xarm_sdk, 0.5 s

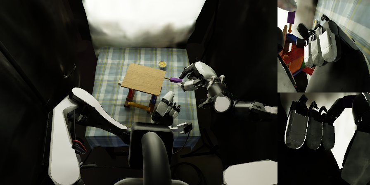R 415 -141 131, 25 93 -26, -97 26 0, 15, tips 45 93 66, 46 52 71, 24 75 6, 38 73 -9, 50 73 -26. L 353 -101 124, 87 6 49, 49 -19 -85, 27, tips 38 -99 72, 39 -45 74, 23 -73 11, 38 -73 -4, 48 -73 -18. Camera -12 25 755, 50 1 -86, 3 -100 1
right.set_servo_cartesian([414.8, -141.5, 131.1, 179.4, 74.9, -105.7])
right.set_gripper_position(131)
right.move_thumb(44.8, 92.6, 65.6)
right.move_index(45.6, 51.5, 70.7)
right.move_middle(23.9, 75.5, 5.6)
right.move_ring(38.2, 72.9, -8.8)
right.move_little(49.7, 72.7, -26.0)
left.set_servo_cartesian([353.3, -100.8, 123.5, -60.0, -11.2, -92.7])
left.set_gripper_position(242)
left.move_thumb(38.1, -98.8, 72.0)
left.move_index(38.9, -44.9, 74.2)
left.move_middle(22.9, -72.7, 11.2)
left.move_ring(38.2, -72.6, -3.5)
left.move_little(47.6, -73.1, -18.3)

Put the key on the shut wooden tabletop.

right.set_servo_cartesian([414.8, -136.1, 130.1, 178.8, 75.1, -106.2])
right.set_gripper_position(0)
right.move_thumb(44.8, 92.8, 65.6)
right.move_index(45.5, 51.8, 70.6)
right.move_little(49.6, 72.7, -26.0)
left.set_servo_cartesian([353.2, -100.8, 123.7, -60.0, -11.2, -92.7])
left.set_gripper_position(302)
left.move_thumb(38.1, -98.0, 71.8)
left.move_index(38.9, -45.7, 73.9)
left.move_middle(23.0, -72.7, 11.3)
